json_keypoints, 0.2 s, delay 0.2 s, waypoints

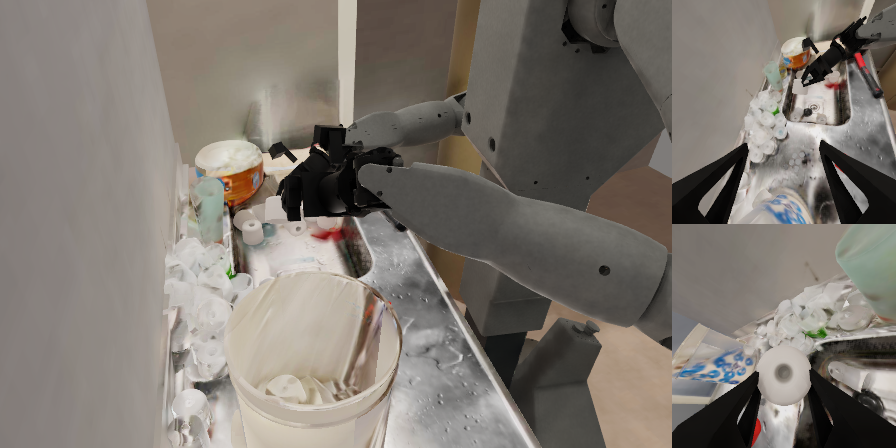R 524 -104 294, 70 62 -34, 27 -68 -68, 48. L 482 152 462, 35 -73 -58, -94 -27 -23, 83. Base. Camera 546 842 909, -12 -81 -58, -99 15 0
{"right": {"points": [439.5, -178.8, 335.4, 514.4, -80.6, 317.5, 533.1, -127.2, 271.0]}, "left": {"points": [440.0, 239.4, 531.8, 434.0, 137.8, 449.8, 530.8, 165.5, 473.7]}, "base": [0.0, 0.0, 0.000]}

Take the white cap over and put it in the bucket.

{"right": {"points": [449.2, -157.8, 358.5, 524.0, -66.2, 334.0, 532.6, -82.3, 314.5]}, "left": {"points": [440.8, 194.6, 512.3, 436.3, 87.8, 436.7, 533.0, 113.5, 466.8]}, "base": [0.0, 0.0, 0.001]}
